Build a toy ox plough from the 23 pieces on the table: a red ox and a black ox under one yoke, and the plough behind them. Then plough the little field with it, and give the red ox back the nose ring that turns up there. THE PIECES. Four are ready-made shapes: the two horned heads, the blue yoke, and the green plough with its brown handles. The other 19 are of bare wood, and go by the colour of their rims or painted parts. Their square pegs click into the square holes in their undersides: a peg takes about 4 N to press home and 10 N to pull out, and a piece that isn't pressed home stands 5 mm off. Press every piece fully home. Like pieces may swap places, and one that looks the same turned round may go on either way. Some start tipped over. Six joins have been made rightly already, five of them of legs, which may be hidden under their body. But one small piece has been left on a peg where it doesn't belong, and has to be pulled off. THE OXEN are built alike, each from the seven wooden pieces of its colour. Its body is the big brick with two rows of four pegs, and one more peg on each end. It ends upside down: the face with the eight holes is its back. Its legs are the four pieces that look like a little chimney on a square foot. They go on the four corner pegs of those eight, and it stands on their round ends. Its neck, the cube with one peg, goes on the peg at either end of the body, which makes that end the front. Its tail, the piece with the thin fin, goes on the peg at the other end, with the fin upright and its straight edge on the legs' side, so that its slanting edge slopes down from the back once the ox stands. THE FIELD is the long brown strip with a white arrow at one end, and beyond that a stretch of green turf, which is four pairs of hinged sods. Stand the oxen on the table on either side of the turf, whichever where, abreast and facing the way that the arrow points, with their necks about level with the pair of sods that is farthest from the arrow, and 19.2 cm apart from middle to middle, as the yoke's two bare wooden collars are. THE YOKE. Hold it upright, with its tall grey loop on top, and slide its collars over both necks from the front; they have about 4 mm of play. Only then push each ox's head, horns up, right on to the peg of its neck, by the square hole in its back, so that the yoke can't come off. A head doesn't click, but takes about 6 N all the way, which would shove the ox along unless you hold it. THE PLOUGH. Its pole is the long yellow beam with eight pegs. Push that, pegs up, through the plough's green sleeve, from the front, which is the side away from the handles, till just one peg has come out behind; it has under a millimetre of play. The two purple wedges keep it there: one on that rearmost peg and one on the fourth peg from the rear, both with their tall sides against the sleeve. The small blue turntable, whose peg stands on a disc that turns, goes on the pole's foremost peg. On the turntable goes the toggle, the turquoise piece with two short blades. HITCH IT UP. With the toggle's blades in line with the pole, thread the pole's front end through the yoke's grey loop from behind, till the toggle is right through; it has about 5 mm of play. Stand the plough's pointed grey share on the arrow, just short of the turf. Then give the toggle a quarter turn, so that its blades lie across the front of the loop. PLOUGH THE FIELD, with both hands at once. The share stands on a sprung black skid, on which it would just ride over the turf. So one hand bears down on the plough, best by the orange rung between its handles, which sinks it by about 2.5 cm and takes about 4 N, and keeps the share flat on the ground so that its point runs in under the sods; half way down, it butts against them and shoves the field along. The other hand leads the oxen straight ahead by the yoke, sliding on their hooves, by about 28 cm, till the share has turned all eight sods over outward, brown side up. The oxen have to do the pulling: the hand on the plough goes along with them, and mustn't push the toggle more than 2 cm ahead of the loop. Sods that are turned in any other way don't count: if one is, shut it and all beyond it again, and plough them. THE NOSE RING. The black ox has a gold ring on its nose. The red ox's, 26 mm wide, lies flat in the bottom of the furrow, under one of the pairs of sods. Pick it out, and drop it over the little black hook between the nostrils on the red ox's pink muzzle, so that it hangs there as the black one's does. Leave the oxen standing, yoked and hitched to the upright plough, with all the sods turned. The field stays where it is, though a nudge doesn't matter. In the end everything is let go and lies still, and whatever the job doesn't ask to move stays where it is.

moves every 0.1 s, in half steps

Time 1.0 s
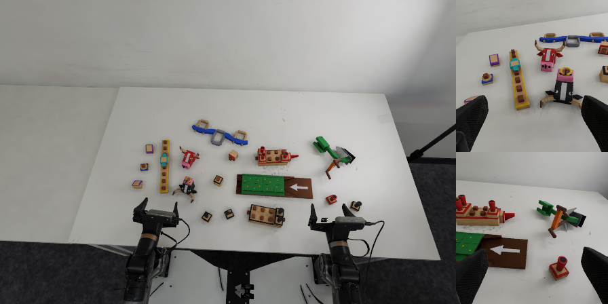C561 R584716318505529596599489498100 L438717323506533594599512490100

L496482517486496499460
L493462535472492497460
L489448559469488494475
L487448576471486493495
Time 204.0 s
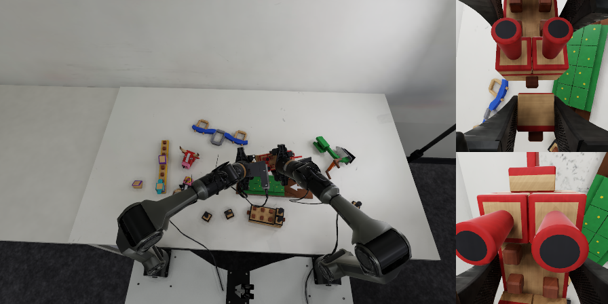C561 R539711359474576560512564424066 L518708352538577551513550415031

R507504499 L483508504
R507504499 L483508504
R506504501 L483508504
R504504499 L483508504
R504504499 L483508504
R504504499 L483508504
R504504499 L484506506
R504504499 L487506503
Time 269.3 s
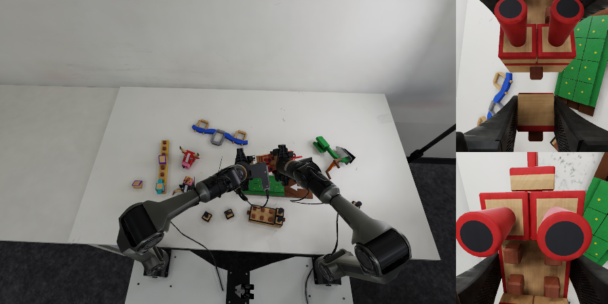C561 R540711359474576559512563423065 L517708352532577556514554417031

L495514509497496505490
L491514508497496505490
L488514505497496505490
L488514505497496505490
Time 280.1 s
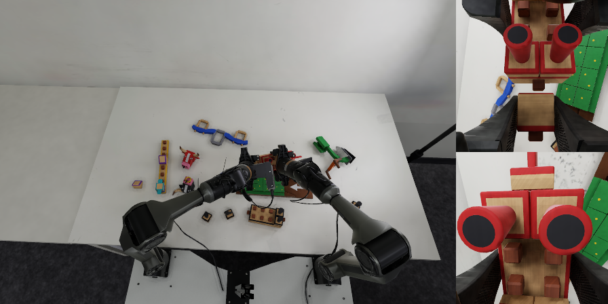C561 R540711359474576559512563423065 L520705352532576557515555418031

L467514498495496507490
L470520501494496508490
L473520505494494508490
L474520506495494507490
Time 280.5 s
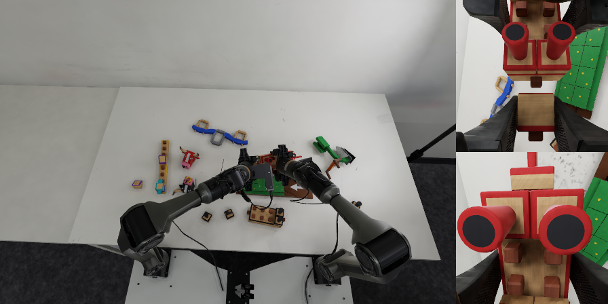C561 R540711359474576559512563423065 L520705351533576556514555418031

L472520507495494507490
L472520507495494507490
L472520507495494507490
L472520507495494507490
L472520507496494508490
L474520509496494508490
L474520509496492508490
L472520507495492507490
L474520509495492507490
L472520510495492507490
L476520509498492510490
L482520510499490511490
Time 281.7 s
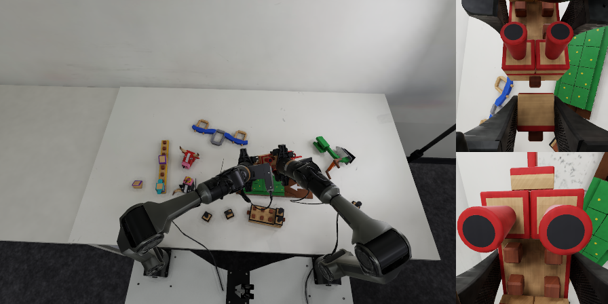C561 R540711359474576559512563423065 L520705350533576556514555418031

L482520510499490511490
L479522509497490513490
L475524510496492511490
L475524510496492511490
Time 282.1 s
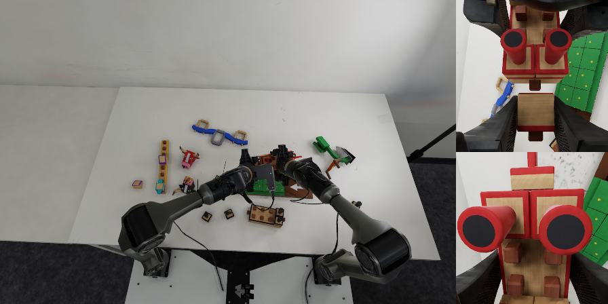C561 R540711359474576559512563423065 L521705350532575557515556418031

L475524510496492511490
L473524512496492511490
L473522512496492511490
L473522512496492511490
L475522510496492511490
L475524510496492511490
L474524509496492511490
L474524509496492511490
L472524510496494511490
L466530512496492511490
L460534515496494511490
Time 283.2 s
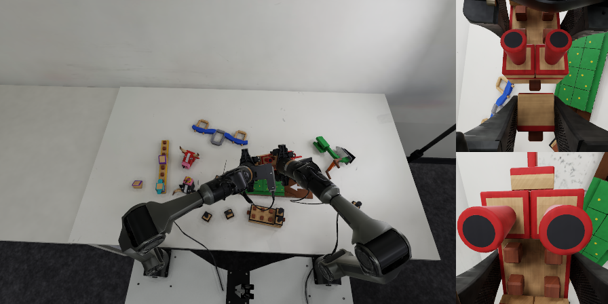C561 R540711359474576559512563423065 L521705350532576557515556418031

L459534516496492511490
L460530515498494510490
L456526516496494508490
L456526516498494507490
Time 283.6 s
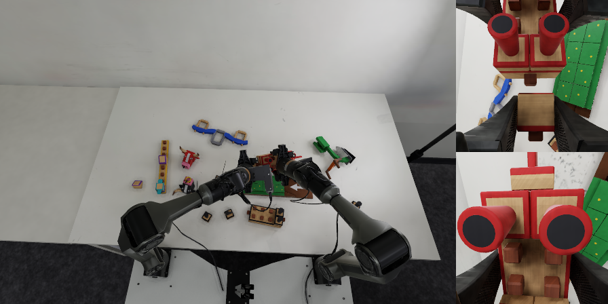C561 R540711359474576559512563423065 L519707350531576557513555418031

L453526516499494508490
L458524512496492508490
L463522512496492508490
L467518514498494507490
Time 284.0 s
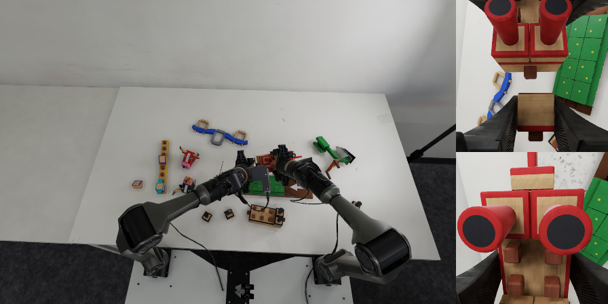C561 R540711359474576559512563423065 L517708351531576557514555418031

L469518513498494507490
L468518511498494510490
L468518511498492510490
L468518511498492510490
L468518511496492508490
L468518511496492508490
L469518510496492508490
L469518510496492508490
L469518510496492508490
L469518510496492508490
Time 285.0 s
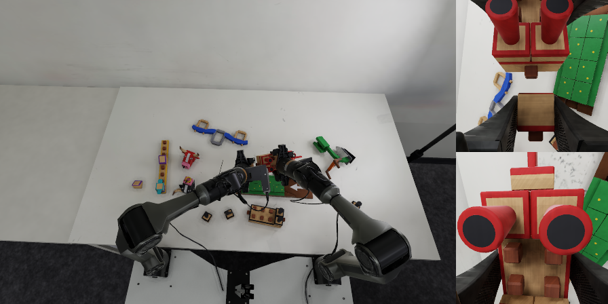C561 R540711359474576559512563423065 L517708351532576557514556418031

L469518510496492508490
L471516509496494508490
L480512507498496507490
L490506503
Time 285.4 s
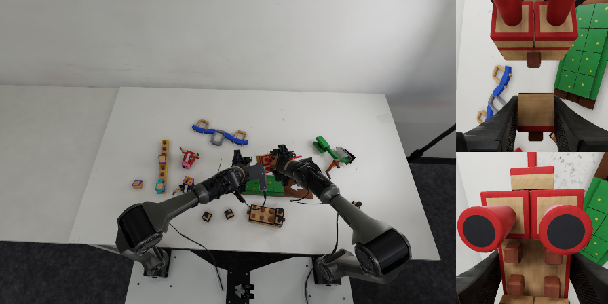C561 R540711359474576559512563423065 L514710352528577557515555418031

L494504502
L496504501
L496504501
L496504501
L496504501
L496504501
L496504501
L496504501
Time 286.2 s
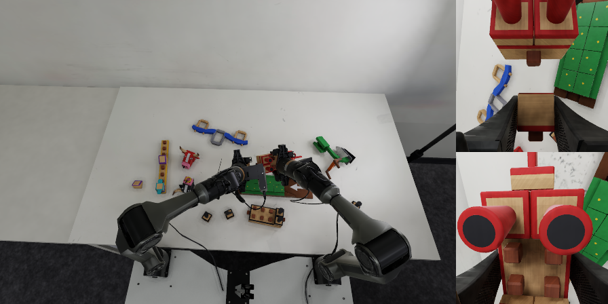C561 R540711359474576559512563423065 L513710352528578557514555418031

L497504500
L498502501
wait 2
L504494499
L509488498
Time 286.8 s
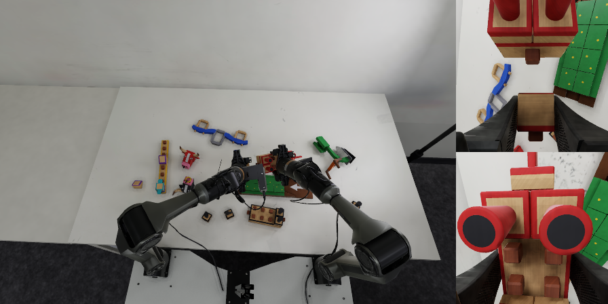C561 R540711359474576559512563423065 L513710352527578557514555418031

L515482496
L519480497
L523488496
L526498497
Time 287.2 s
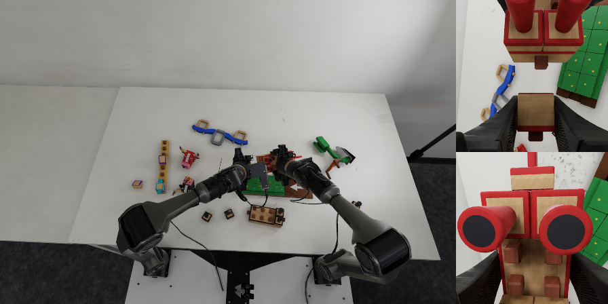C561 R540711359474576559512563423065 L515707352527577558515556418031

L522504498
L516504497
L513502497
L510500497
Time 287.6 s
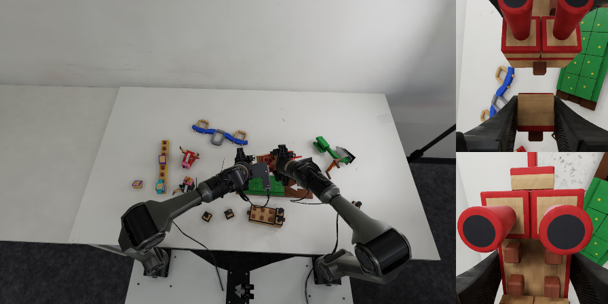C561 R540711359474576559512563423065 L516707352526578557514556418031

L510500497
L510502497
L510502497
L510500497
L510500497
L510500497
L510502497
L510502497
L507502496
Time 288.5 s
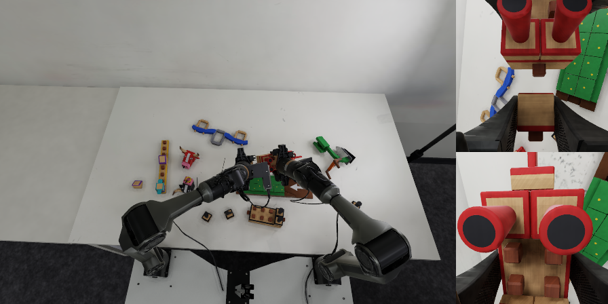C561 R540711359474576559512563423065 L516707352526578557514556418031

L506500498
L506500498
L506500498
L506500498
L506500498
L506502498
L503502497
hold
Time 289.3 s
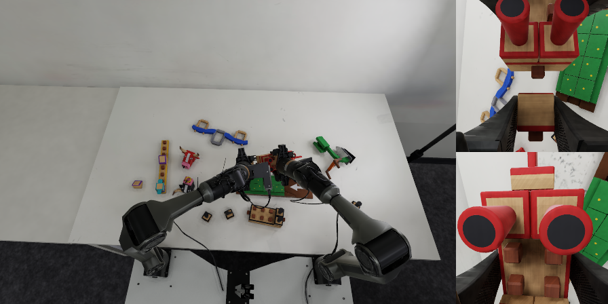C561 R540711359474576559512563423065 L517708352527578557514556418031

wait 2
L506502498
L510502497
L514502498
L514502501
L507502502
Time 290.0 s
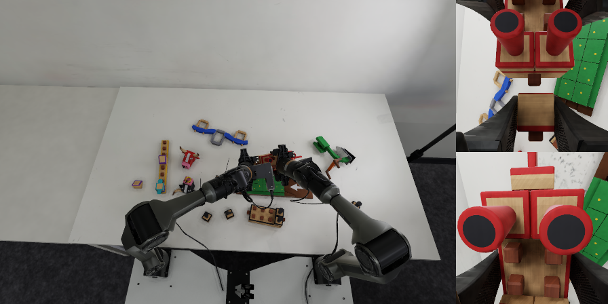C561 R540711359474576559512563423065 L519708352527578557514555418031

hold
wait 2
L503500503
L507500505
L507500505
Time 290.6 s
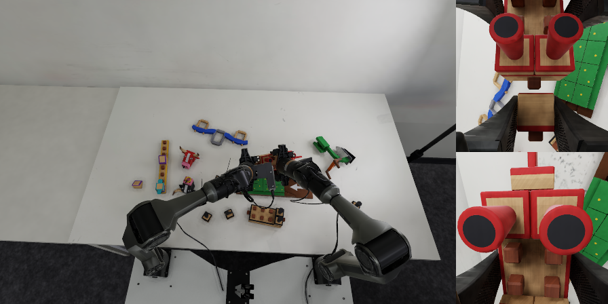C561 R540711359474576559512563423065 L520708352527578557514555418031

L503500503
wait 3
L503498503
L505498503
L507500505
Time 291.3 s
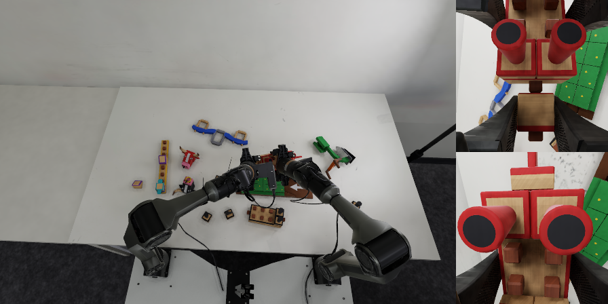C561 R540711359474576559512563423065 L520708353527578557514555418031

L508500504
L508502504
L511502504
L510500502
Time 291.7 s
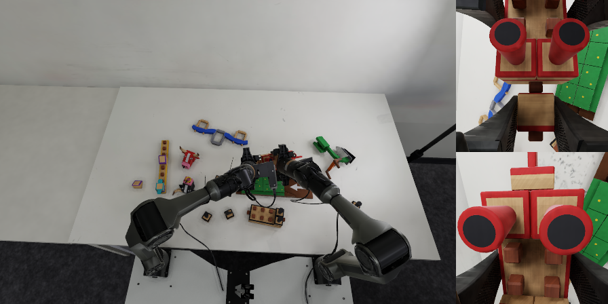C561 R540711359475576559511563423065 L521709353526578557514555418031

L508498501
L506496501
L506496501
L506496501
L504496499
L504496499
L504496499
L504496499
L504496499
L504496499
L504498499
L504498499
L506496501
L507496502
L506496501
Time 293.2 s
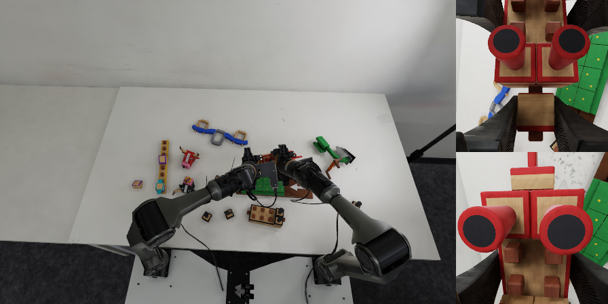C561 R540711359475576559511563423065 L522709353526578557514555418031

L504496499
L504494499
L504494499
L504494499
L504494499
L504494499
L504494499
L504494499
L506496501
L506496501
L504496499
L504496499
L506496501
L506496501
L504496499
L504496499
L506496501
L506496501
L504496499
L504496499
L506496501
L506496501
R493496501 L513496500501502494490
R487492500503498503490 L523494499502504493490
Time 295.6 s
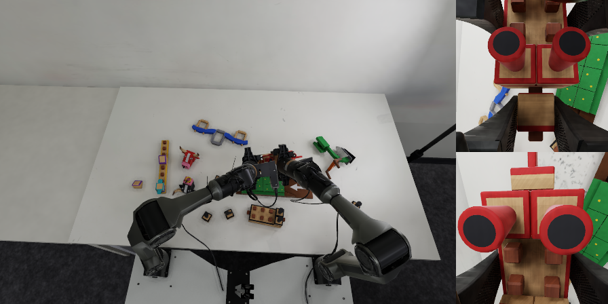C561 R540711359475576559511563423065 L522709354525578557514555418031

R482488500 L528494500502506490490
R476486499502496506490 L536492499502506490490
R473484499504496507490 L538492499503508487490
R470482499504496507490 L541492497503508487490
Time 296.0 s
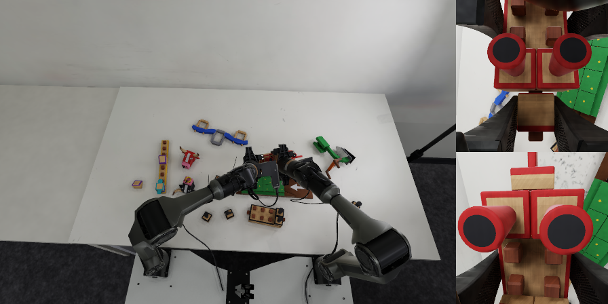C561 R540711359475576560511563423065 L523709354526578557514555418031

R469482497504496507490 L539492496503508487490
R472482497504496507490 L536492496503508487490
R471482496504496507490 L536492496503508487490
R470482499504494507490 L536492496504508489490
R470482499504494507490 L536492496504508489490
